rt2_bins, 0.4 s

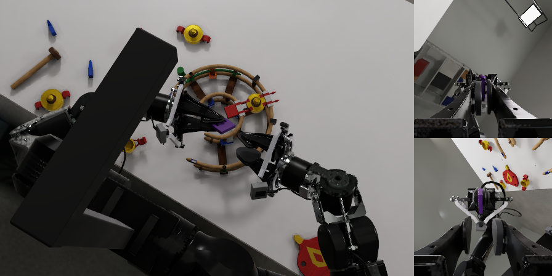R 227 -69 293, 0 93 -36, -58 -30 -76, 30. L 246 -2 258, 29 -95 15, 57 30 76, 7. Camera 38 -107 1193, 18 11 -98, 53 -85 0

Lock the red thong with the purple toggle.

0 129 135 127 128 128 129 167 128 128 128 128 128 128 255
